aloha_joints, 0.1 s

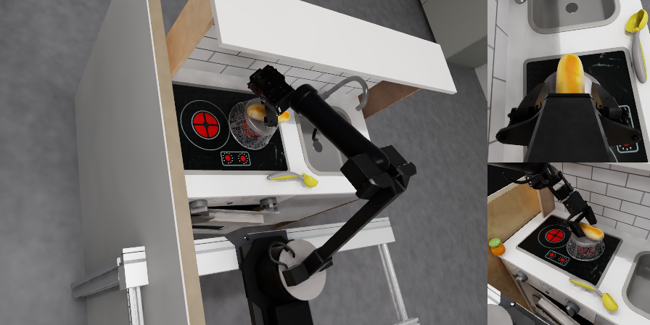R joints 13 20 12 -39 71 128, 337 -23 85, 1 -61 -79, -99 11 -10, 55. Camera 1 500 697, 28 -55 -79, -19 -84 52
[0.220, 0.350, 0.204, -0.687, 1.248, 2.235, 0.98]

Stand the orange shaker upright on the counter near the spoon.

[0.259, 0.357, 0.172, -0.684, 1.268, 2.272, 0.99]
